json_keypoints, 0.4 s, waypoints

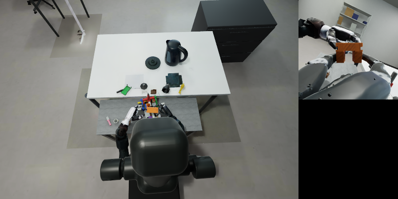R 371 -10 133, -1 99 13, 92 -4 39, 38, tips -2 95 168, -4 155 182, -10 98 117, -31 99 119, -48 100 120. L 367 74 132, 14 -95 -28, 93 3 37, 57, tips -7 104 160, -6 181 167, 8 110 110, 33 113 109, 41 114 111. Camera 40 24 1092, 40 1 -92, -2 -100 -2
{"right": {"points": [372.2, -129.3, 118.0, 344.5, -9.0, 121.8, 398.0, -11.5, 144.4], "thumb": [-1.7, 95.2, 168.1], "index": [-3.5, 154.9, 182.0], "middle": [-9.6, 97.7, 117.0], "ring": [-30.6, 98.9, 118.9], "little": [-47.8, 100.4, 120.4]}, "left": {"points": [350.2, 188.3, 164.8, 402.9, 75.5, 145.9, 331.9, 73.1, 117.4], "thumb": [-7.2, 103.5, 159.5], "index": [-6.3, 180.6, 166.7], "middle": [7.8, 109.5, 109.6], "ring": [32.7, 112.7, 109.3], "little": [41.3, 114.3, 110.9]}}

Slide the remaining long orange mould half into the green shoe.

{"right": {"points": [372.2, -129.5, 118.0, 362.2, -10.0, 129.2, 380.6, -10.8, 137.0], "index": [-3.5, 154.8, 182.0]}, "left": {"points": [377.7, 219.0, 168.2, 440.8, 114.2, 134.7, 363.1, 108.1, 108.4], "thumb": [-7.2, 104.0, 159.4], "index": [-6.3, 180.3, 166.8]}}
